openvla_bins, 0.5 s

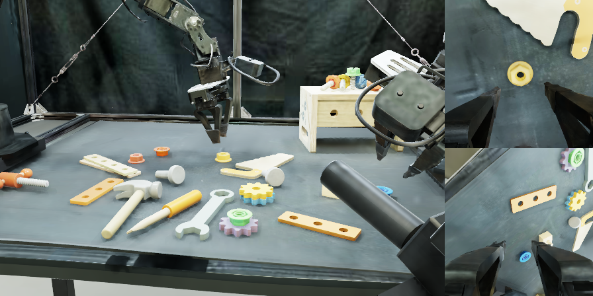R 205 15 514, -20 72 66, -67 -59 44, 29. L -6 -26 880, 25 95 19, -28 26 -92, 44. Camera 270, 0 -96 -27

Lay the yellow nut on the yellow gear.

128 128 128 128 128 128 116 129 137 130 128 128 128 179
